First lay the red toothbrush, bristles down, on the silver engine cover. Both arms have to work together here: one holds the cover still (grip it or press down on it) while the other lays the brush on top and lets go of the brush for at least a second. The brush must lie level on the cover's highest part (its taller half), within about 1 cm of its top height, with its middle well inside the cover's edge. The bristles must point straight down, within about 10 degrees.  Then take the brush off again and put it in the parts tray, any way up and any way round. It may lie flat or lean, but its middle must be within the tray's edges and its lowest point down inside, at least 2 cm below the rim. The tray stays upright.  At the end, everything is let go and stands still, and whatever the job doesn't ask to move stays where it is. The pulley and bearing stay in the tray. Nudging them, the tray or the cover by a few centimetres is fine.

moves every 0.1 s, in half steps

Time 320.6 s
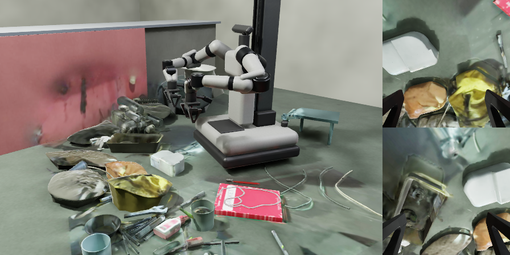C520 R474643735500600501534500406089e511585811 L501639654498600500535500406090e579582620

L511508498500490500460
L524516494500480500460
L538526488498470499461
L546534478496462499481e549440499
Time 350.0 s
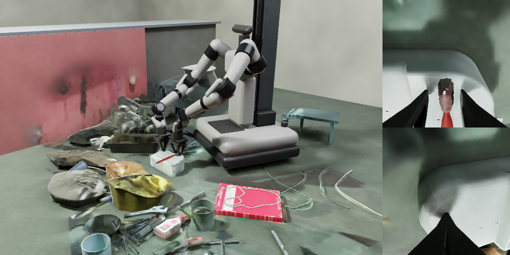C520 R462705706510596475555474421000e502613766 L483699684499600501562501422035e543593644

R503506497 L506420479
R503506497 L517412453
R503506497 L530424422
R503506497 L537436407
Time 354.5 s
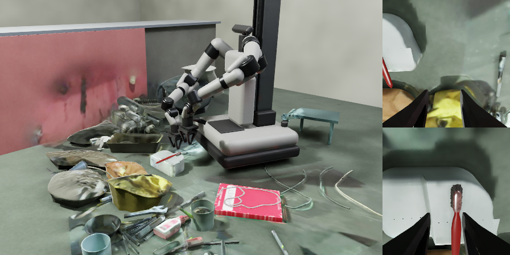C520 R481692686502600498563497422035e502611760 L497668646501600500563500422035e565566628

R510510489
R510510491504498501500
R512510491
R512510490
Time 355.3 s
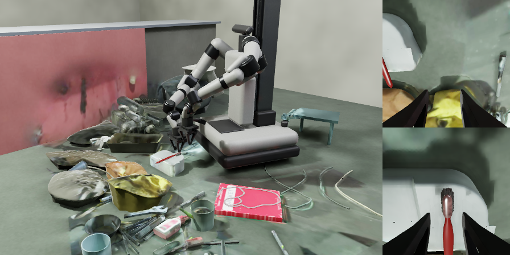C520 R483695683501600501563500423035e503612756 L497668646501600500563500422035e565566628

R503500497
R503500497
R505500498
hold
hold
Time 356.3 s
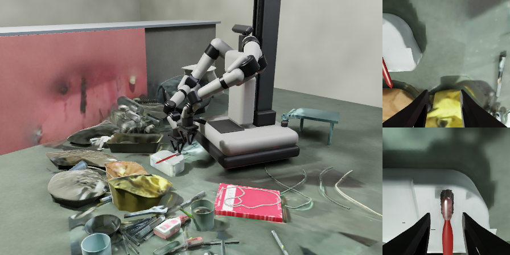C520 R483696683500600502564502423035e503612755 L497668646501600500563500422035e565566628

R501512496
R501512498
R501512496
R501512498
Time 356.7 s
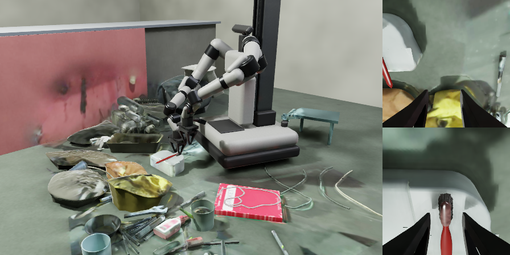C520 R483699683499600502564502423035e504613754 L497668646501600500563500422035e565566628

R501510498499498497500
R501510498
R501510498
R501510498
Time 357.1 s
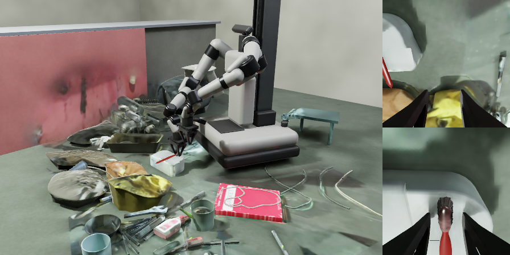C520 R483701683500600502565501424035e504614752 L497668646501600500563500422035e565566628

R501512498
R501512498
R500500500500500500500
R500500500
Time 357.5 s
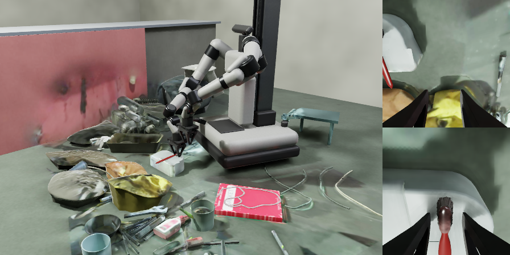C520 R483701682500600501565501424035e505614751 L497668646501600500563500422035e565566628

hold
hold
hold
R499500502498500499464
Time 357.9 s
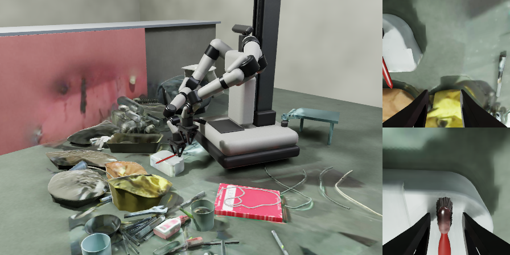C520 R483701682500600501565501424028e505614751 L497668646501600500563500422035e565566628

R501500504500500500464
R499502504500500500479
R499502504500500500484
R499500504500500500484
R499500502500500500484
R499502504
R501502504
hold
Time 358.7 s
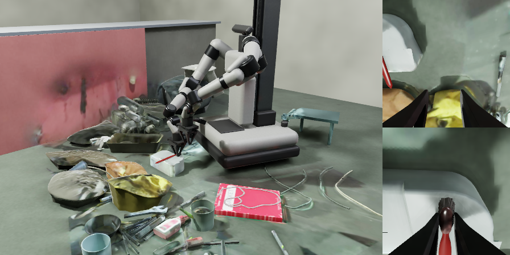C520 R483701682500600501565501424016e505614751 L497668646501600500563500422035e565566628

R499502504
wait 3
R500490500
R500480500
R497464501
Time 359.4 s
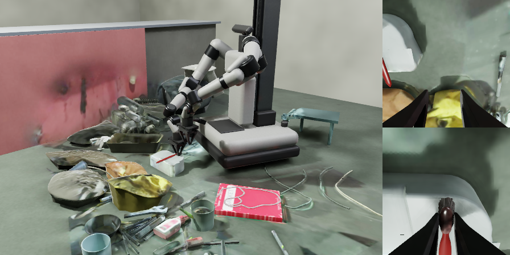C520 R484700683502600501565500424016e504614754 L497668646501600500563500422035e565566628

R494452498
R469438521498508506490
R449434548497518508490
R435456568501522509490
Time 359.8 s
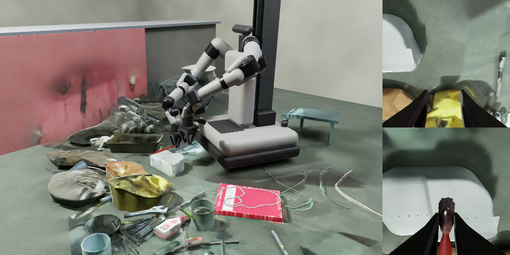C520 R479689688499600499559500420016e501610762 L497668646501600500563500422035e565566628

R438480567502520507490
R444484556498520506490
R465488532497512503490
R466490530497514503490
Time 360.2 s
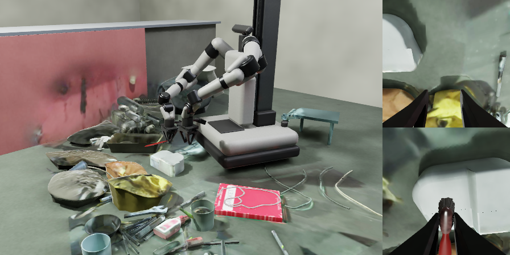C520 R470688700496600501550503413016e500607772 L497668646501600500563500422035e565566628

R461490537496516505490
R448488551496520505490
R463492538499514504490
R467494533497514503490
